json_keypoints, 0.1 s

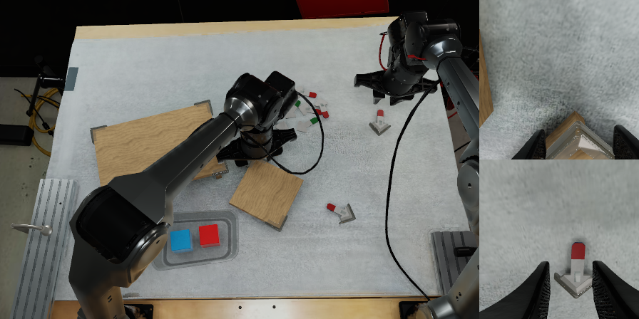R 447 -250 68, 7 0 -100, -12 -99 0, 29. L 318 29 59, 0 -1 -100, 29 -96 1, 44. Camera 18 48 837, 36 2 -93, -1 -100 -2
{"right": {"points": [439.4, -249.2, 187.6, 450.2, -225.4, 67.9, 444.2, -273.9, 67.7]}, "left": {"points": [318.4, 29.7, 178.6, 327.7, -1.9, 58.9, 309.2, 59.2, 58.3]}}

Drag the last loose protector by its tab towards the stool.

{"right": {"points": [442.7, -255.3, 183.7, 449.0, -230.9, 63.9, 441.6, -279.5, 63.7]}, "left": {"points": [314.6, 27.4, 155.4, 311.3, 21.4, 35.1, 305.5, 41.1, 36.1]}}
